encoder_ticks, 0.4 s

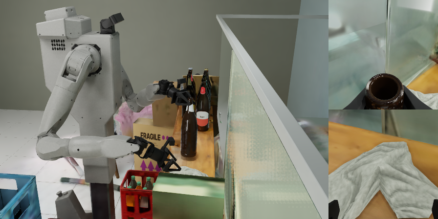R joints 22 -26 -16 113 -17 -37 25, 500 -379 91, 80 25 -54, 30 -95 -1, 89. L joints 22 17 -44 -118 34 41 -17, 554 -135 316, 75 -63 -20, -64 -77 0, 31. Camera 594 -1748 867, -10 93 -34, 99 11 0
2295,1747,1870,3339,1854,1630,2329,89,2294,2236,1549,709,2439,2509,1852,31

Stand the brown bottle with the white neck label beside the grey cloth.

2295,1747,1870,3339,1854,1630,2329,90,2311,2238,1518,738,2448,2469,1828,0
